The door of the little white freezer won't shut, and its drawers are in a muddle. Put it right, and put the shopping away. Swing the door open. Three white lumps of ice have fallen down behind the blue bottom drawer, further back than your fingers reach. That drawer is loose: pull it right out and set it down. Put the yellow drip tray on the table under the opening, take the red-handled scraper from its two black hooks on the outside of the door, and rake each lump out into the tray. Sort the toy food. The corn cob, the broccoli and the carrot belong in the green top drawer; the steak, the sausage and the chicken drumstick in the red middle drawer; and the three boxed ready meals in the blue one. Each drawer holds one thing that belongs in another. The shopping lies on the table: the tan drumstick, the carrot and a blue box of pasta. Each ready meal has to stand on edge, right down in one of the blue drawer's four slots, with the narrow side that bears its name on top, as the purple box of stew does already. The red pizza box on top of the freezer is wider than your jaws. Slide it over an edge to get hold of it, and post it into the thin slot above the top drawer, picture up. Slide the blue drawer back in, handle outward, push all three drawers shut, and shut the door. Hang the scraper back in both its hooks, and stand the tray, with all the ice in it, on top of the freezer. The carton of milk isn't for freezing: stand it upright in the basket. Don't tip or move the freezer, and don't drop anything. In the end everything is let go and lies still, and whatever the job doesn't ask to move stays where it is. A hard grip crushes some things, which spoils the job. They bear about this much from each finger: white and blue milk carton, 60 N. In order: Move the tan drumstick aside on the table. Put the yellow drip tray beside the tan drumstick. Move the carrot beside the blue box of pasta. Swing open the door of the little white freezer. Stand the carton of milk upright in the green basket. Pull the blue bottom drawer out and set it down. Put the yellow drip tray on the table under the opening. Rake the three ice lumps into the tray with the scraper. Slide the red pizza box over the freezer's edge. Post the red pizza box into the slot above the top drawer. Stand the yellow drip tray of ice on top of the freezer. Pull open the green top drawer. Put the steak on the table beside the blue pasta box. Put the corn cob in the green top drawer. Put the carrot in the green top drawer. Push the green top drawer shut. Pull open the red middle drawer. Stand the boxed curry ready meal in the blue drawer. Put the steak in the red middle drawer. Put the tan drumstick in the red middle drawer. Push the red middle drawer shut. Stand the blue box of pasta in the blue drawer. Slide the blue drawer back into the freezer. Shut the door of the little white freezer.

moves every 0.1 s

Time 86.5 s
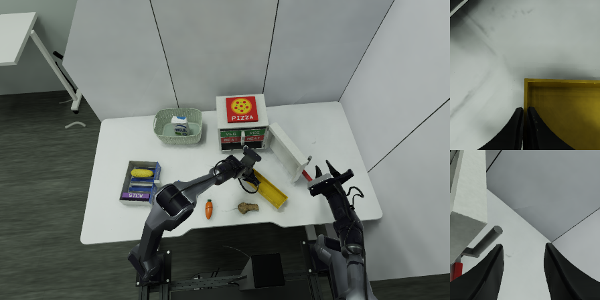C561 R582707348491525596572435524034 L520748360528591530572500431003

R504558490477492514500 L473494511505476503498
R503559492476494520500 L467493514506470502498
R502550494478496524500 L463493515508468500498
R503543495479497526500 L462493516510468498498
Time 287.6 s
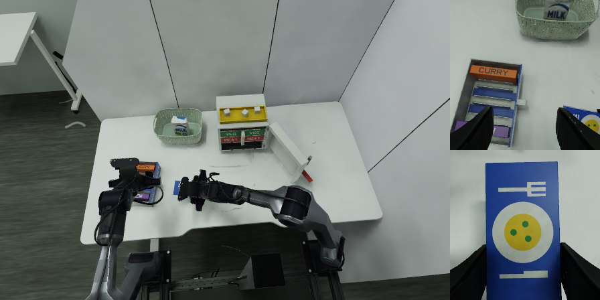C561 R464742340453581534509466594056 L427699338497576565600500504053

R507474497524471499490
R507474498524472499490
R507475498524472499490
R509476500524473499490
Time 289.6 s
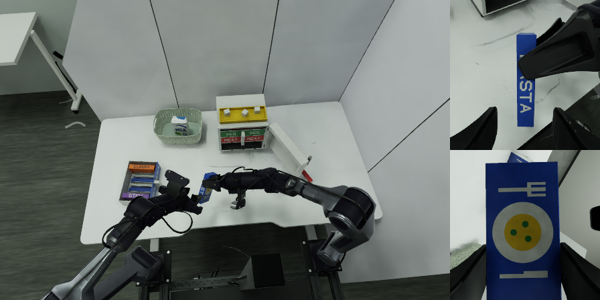C561 R481712335411543514455422455056 L472703322544577546584484447046

R501494502 L502501500
R501494503
R501494503
R501494503
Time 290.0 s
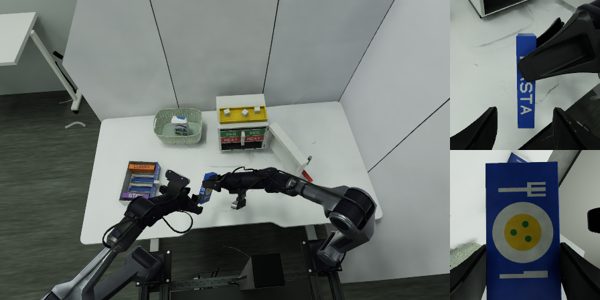C561 R481712335411543514456423454056 L472703322544577546583484447046

R501495503
R500497502
R500498501
hold
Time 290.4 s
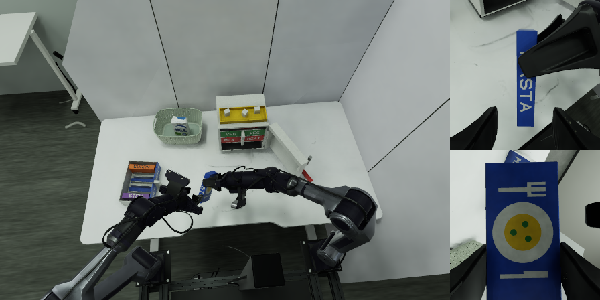C561 R481711336410542515456422455056 L472704322544577546583484447046

hold
hold
hold
L505508504
L509515508
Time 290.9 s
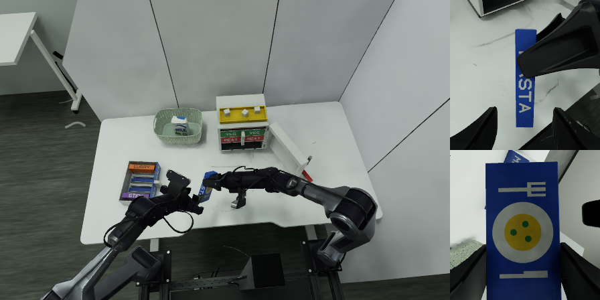C561 R481711336410542515456422455056 L473705322544577545583484447046

L512521512500499500494
L513523513500498500494
L512522513500498500495
L510520513
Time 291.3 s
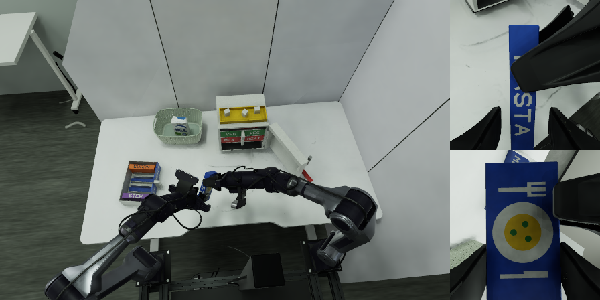C561 R481711336410542515456422455056 L477713326544578544583483447039

L506512509
L502504505
L500500502
hold
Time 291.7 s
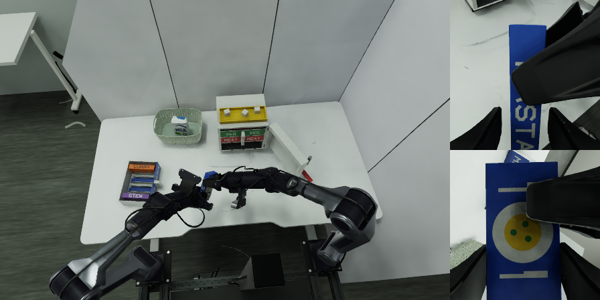C561 R481711336410542515456422455056 L478716328543578545583484447039

hold
hold
L499500501501499501462
L500500501500499501462
L500500500500499500477
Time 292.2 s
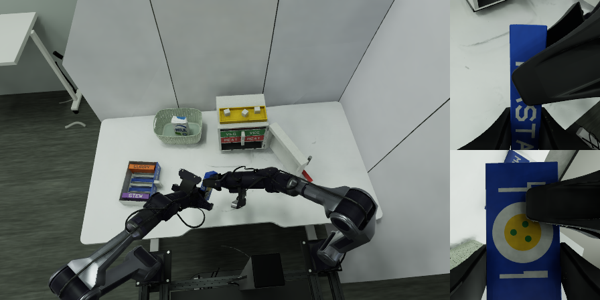C561 R481711336410542515456423454056 L478716328543578545584484448020

L499499500500500500481
L500500501500500500481
L500500500500500500481
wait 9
R500500501500500500521
R500500501500500500521
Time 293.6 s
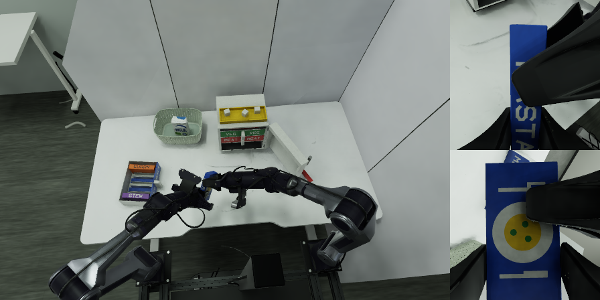C561 R481711336410542515456422455066 L478716328543578545584484448020

R500500500500500500517
hold
hold
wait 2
R514494497 L491501504498493498490
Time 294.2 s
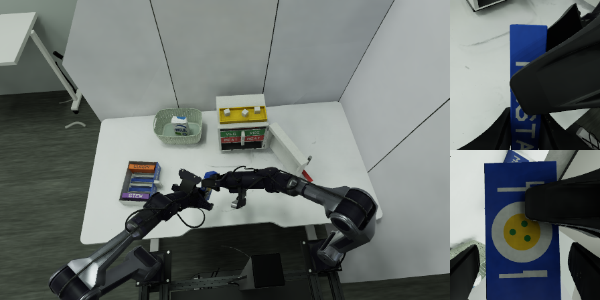C561 R481710336410541516456422455075 L478716328543578545584484449020

R529487494 L483503508496487496490
R521495497492506502495 L473505513494479493490
R506508501484513503495 L466504516493473490490
R485521507478520504491 L463503518492469487490
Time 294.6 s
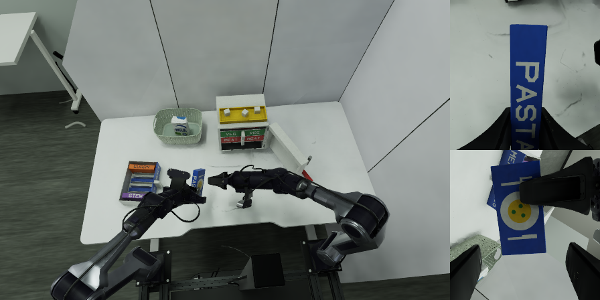C561 R486708336410540520456417465070 L469719332536580548593476471020

R472529512474525503494 L462502519492468486490
R465535514473526501491 L463501520493468486490
R463533516473526501493 L463501520493468487490
R464532515473525501491 L462502520493468487490
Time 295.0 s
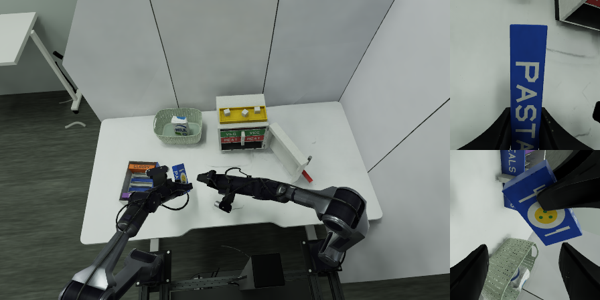C561 R474717340417546532453412504058 L455720338528580553592463508020

R465533513472524500494 L461504519492467487490
R468533514471524500492 L462505519492468487490
R470533514471523501494 L462504520492468487490
R471532512469521502492 L462503521492468487490
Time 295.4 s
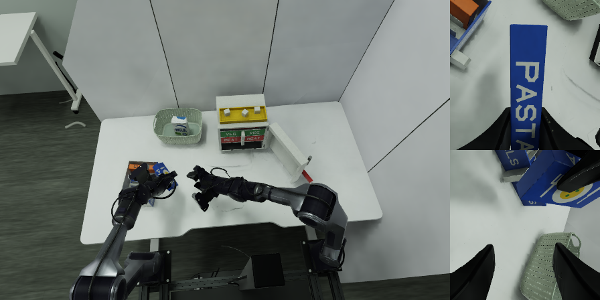C561 R465725344426555538459418539049 L443723342520582554580455540020

R470531509468518503494 L462501521492468487490
R468528504468516506493 L462502520492468487490
R467527501468514508495 L462503520492468487490
R467525502467513510493 L462503519492468488490
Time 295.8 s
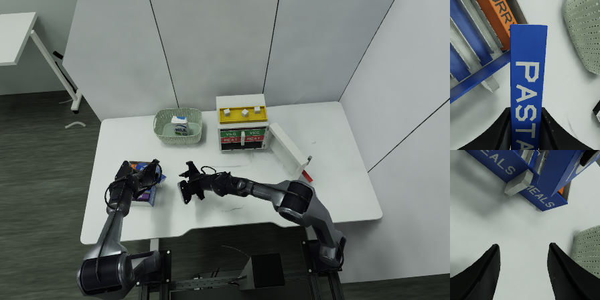C561 R453735347430564531478439576039 L428726349510585551549451572020

R468523503467512511495 L462503519491468488490
R470522505467511513500 L462504518491469488490
R473523508467510513500 L462505516492470489490
R474523508469508514500 L473513507494479493490
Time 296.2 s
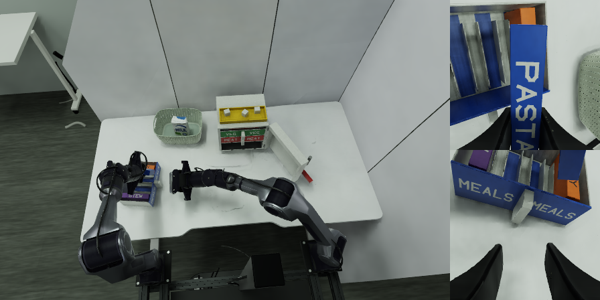C561 R443741348425563519494465593035 L416728354505589546518454587020

R474522507470507515500 L484521500497487495490
R478517504475505514500 L493516498499495498490
R482513503480503512500 L496508499
R489508500489501507500 L498501501
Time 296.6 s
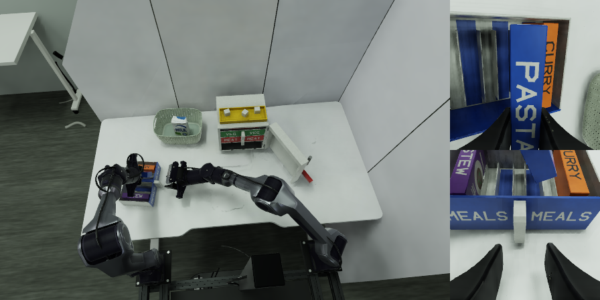C561 R435748351417555508508497600035 L413733353503590543506457590020

R495504499495500503500
R498501499
hold
R499501499
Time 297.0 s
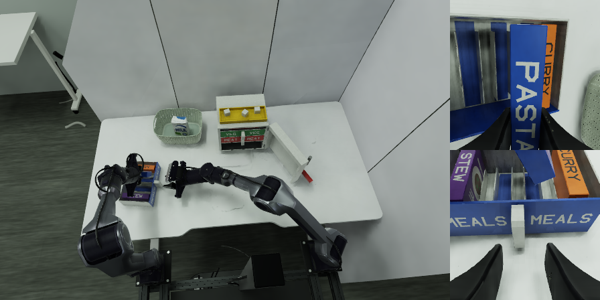C561 R434748351416554508509499600035 L412733354503590544506456590020

R500503498
R500503498
R500502499
hold
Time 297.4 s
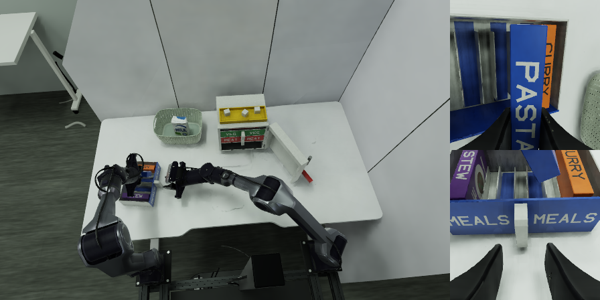C561 R434748350416554507508499600035 L412733354503590544506456589020

hold
hold
L501511500
L501522500
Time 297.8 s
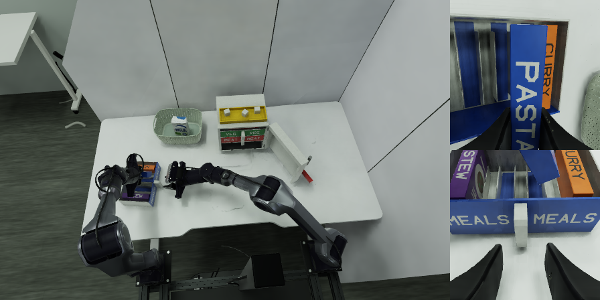C561 R434748350416554506507499600035 L412735354503590544506456589020

L501530500
L502531501
L502521501
L501510501
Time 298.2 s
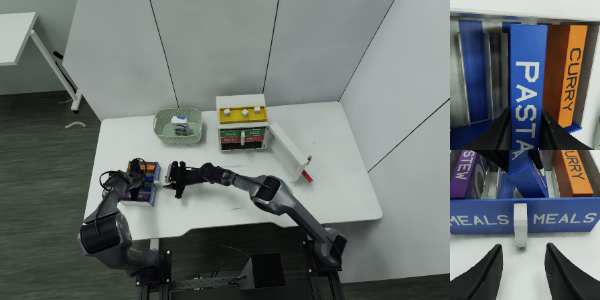C561 R434748351416554506507499600035 L412744353503590544505456590020

L501503501
hold
hold
L501504498
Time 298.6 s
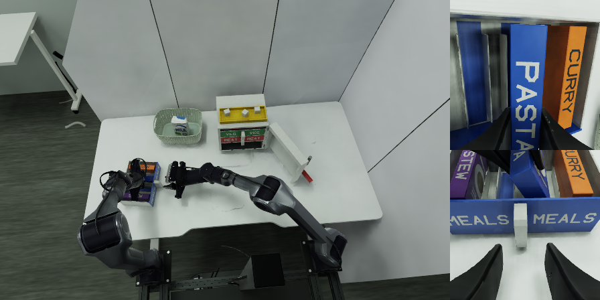C561 R434748351416554506507499600035 L412744354503589545506455589020

L501507495
L500509493
L500510492
L500507495
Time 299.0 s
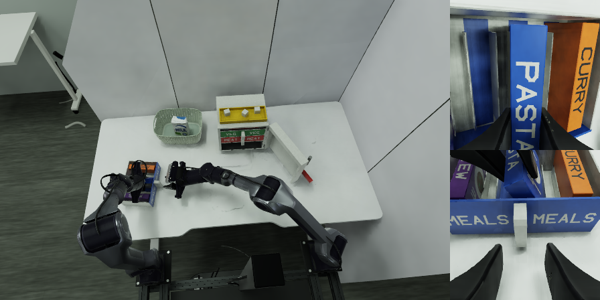C561 R434748351416554506507499600035 L413746352503589545506455589020

L500504497
L501504498493500500490
L501504500488500500490
L501504502481500501490
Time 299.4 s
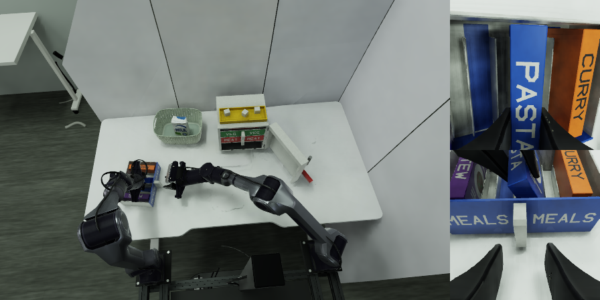C561 R434748351416554506507499600035 L412747353502592540506460591020

L503503503478500501490
L503502502476500502490
L502501502476500502490
L501501501477500502490
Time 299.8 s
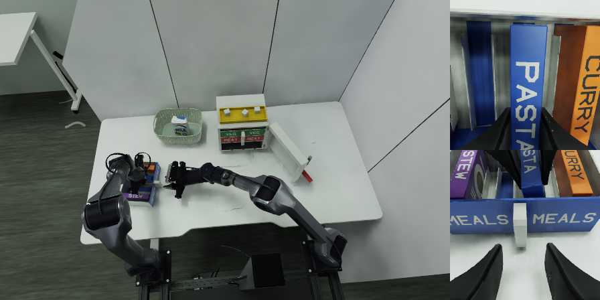C561 R434748351416554506507499600035 L412748355502599516507483598020

L501500501479500503490
L501499499486499502490
L501498498492499502490
L500498497496500501490
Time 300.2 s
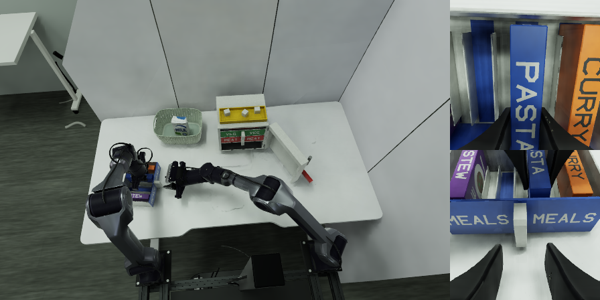C561 R434748351416554506507499600035 L413749356501600504506496600020

L500498498
L500498498
L500497498
L500498498
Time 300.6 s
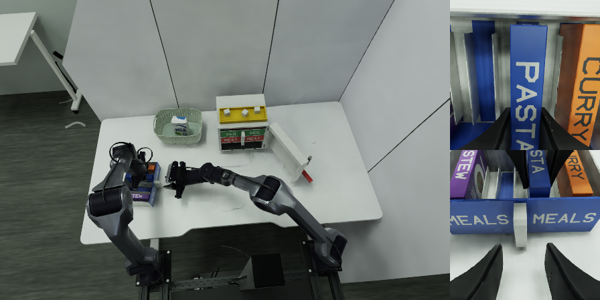C561 R434748351416554506507499600035 L412748356501600503507497600020

L500499498
hold
hold
hold
R490506500 L501504500
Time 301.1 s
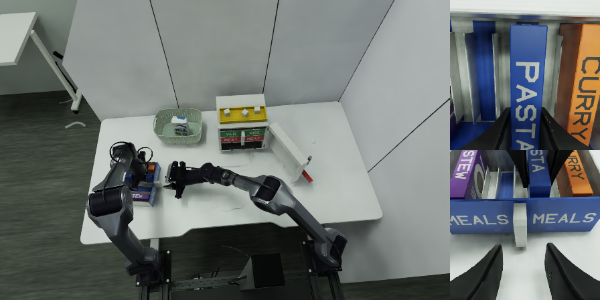C561 R434748351416554506507499600035 L413748356501600502507498600020

R480513501 L501508501
R474517500 L500507501
R472519497 L500505501
R480512494 L500503501
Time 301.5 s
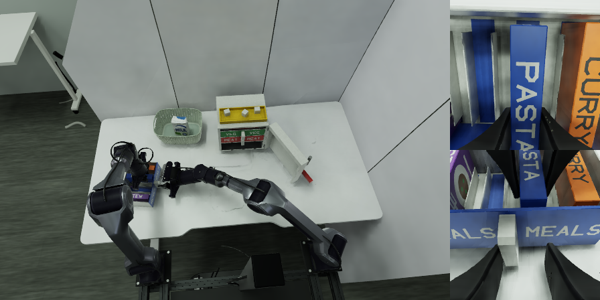C561 R427753353416554507508499600035 L413749356501600501507499600020

R490506494 L500502501
R496501495 L500502501501500500514
R497498496 L500502501501500500508
R497499496 L500502501501500500505
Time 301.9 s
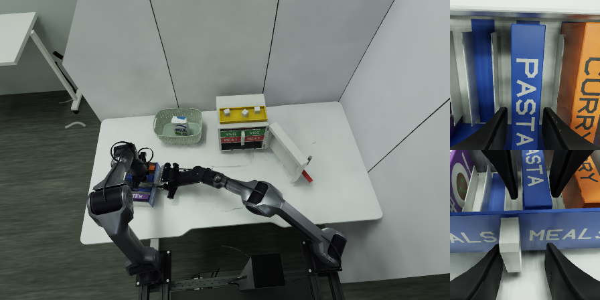C561 R425755352416554507508500600035 L413749356501600501507499600029

R498499496 L500502501
R498500495 L500502500
R498500496
R499500497
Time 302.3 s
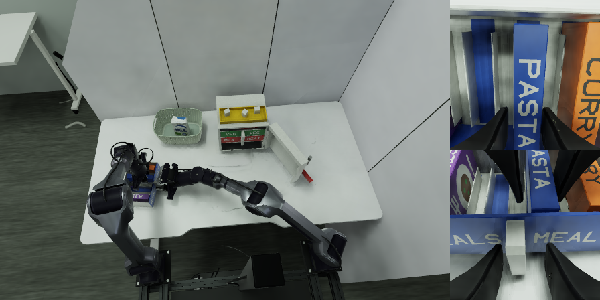C561 R425754351416554507508499600035 L413750356501600501507499600028

L500486500
L500471500
R501500501499500501465 L502458497503507503500
R501500500499500501465 L504450493506514506500
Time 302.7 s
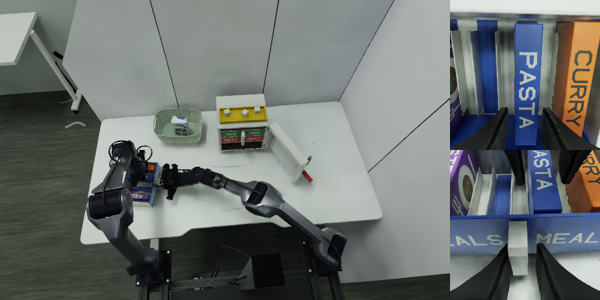C561 R424754351416554506507500600016 L413742355499600503509497600028

R501501500499500500481 L507454490509522509506
R501501501500501500489 L509461487510528511506
R501501502500501500489 L509468484510530512507
R501501502500500500489 L509469485511531512500
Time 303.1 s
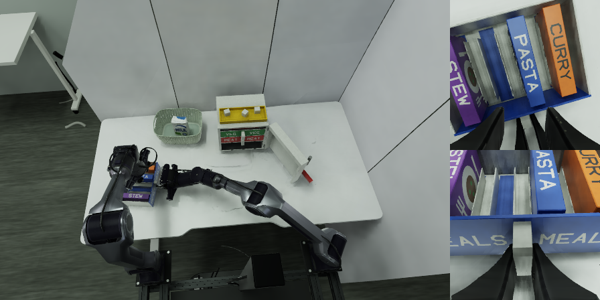C561 R424754351416554506507500600012 L416730351491598514538490592035

L509469488513531512506
L509468489513531512500
L509468490513531512506
L509467490513531512500
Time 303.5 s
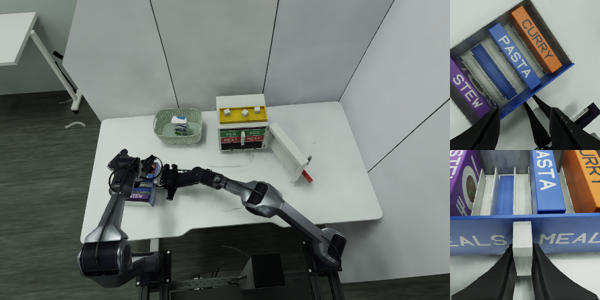C561 R424754351416554506507500600012 L419722347486595529565486575042

L510468489514531513506
L511468489514531513500
L511468489514531513505
L511467489513531512500
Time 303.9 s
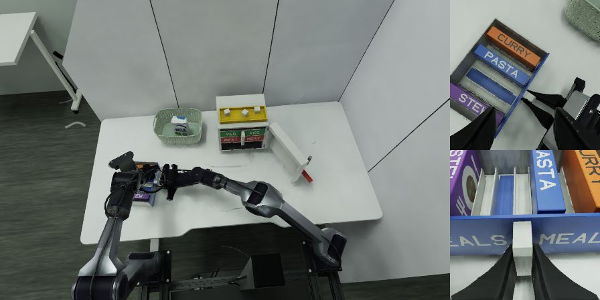C561 R424754351416554506507500600012 L423711342487586549590490542049

L511467489513530512500
L512469489513529511500
L510474491511524509500
L508478493509519507500
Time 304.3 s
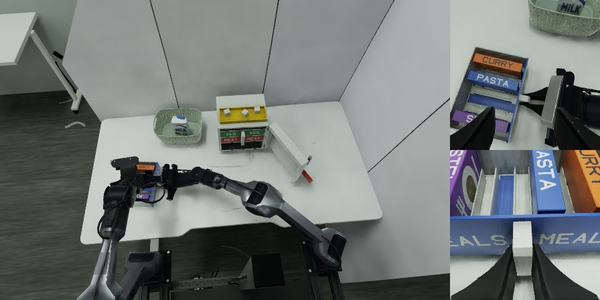C561 R424754351416554506507500600012 L426702339494579561599499512050

L505486497506511503500
L503491499504506501500
L501494500502502500500
L501495500
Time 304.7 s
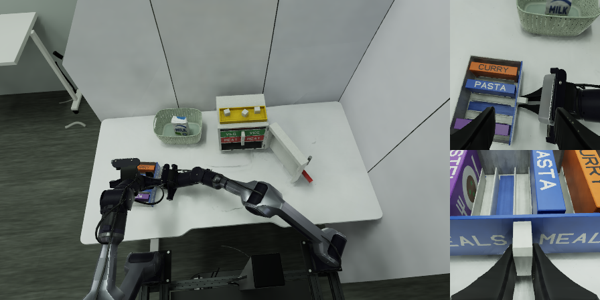C561 R424754351416554506507500600012 L427701338497578563600501504050

L500495501
L500495500
L500495500
L500496501
L500497501
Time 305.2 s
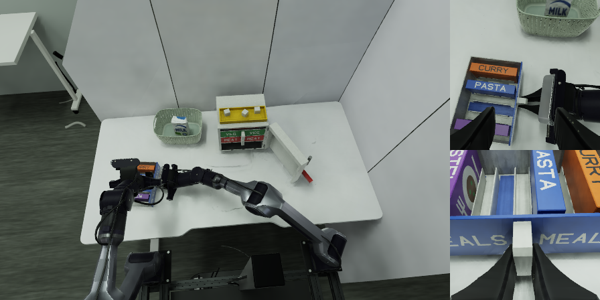C561 R424754351416554506507500600012 L427700338497577564600500504050

L500497501
L500497501
L500498501
hold
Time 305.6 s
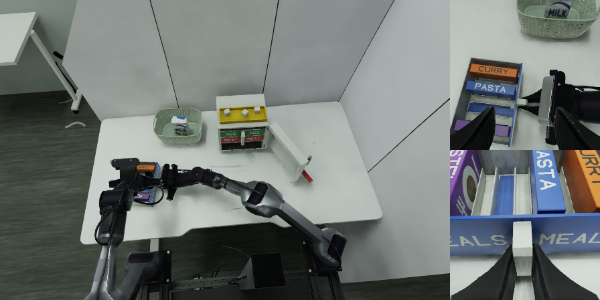C561 R424754351416554506507500600012 L427700338497577564600500504050

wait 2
R501485500 L490500497499495500500
R501471500 L479500494497491499500
R501458499 L468501490495487499500
R501445499 L464502486494485499500
